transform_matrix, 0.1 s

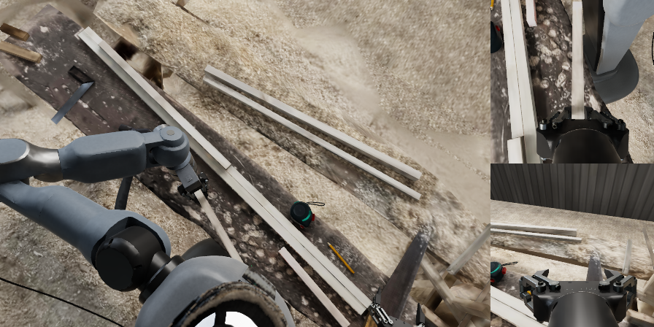R 311 -328 185, 80 23 -55, 29 -96 2, 103. L 177 265 65, -12 -33 -94, -94 33 1, 23. Camera 123 46 1211, 20 16 -97, 63 -77 0
right matrix: 0.522 0.286 0.804 0.311 0.177 -0.958 0.226 -0.328 0.835 0.024 -0.550 0.185; gripper: 0.103
left matrix: -0.307 -0.944 -0.124 0.177 -0.886 0.331 -0.326 0.265 0.348 0.010 -0.937 0.065; gripper: 0.023

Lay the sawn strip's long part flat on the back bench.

left matrix: -0.296 -0.949 -0.108 0.202 -0.891 0.315 -0.328 0.244 0.345 -0.001 -0.939 0.094; gripper: 0.000
